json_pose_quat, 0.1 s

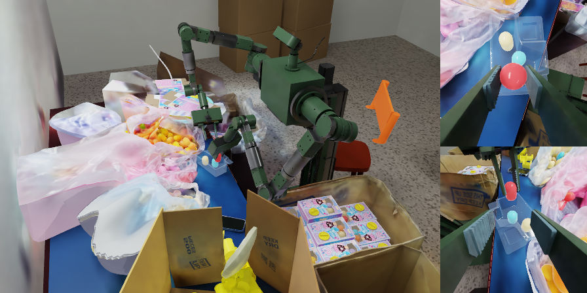R 307 -207 136, 8 83 -55, 99 -11 -1, 50. L 315 -83 104, 14 -45 -88, -96 -29 0, 32. Camera 874 1471 1286, -28 -78 -56, -94 34 0
{"right": {"position": [0.307, -0.207, 0.136], "rotation": [0.320, -0.656, -0.586, -0.351], "gripper": 0.050}, "left": {"position": [0.315, -0.083, 0.104], "rotation": [0.143, 0.781, -0.576, 0.196], "gripper": 0.032}}

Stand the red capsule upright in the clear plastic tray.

{"right": {"position": [0.319, -0.210, 0.160], "rotation": [0.311, -0.654, -0.601, -0.339]}, "left": {"position": [0.314, -0.084, 0.082], "rotation": [0.147, 0.785, -0.572, 0.186], "gripper": 0.020}}
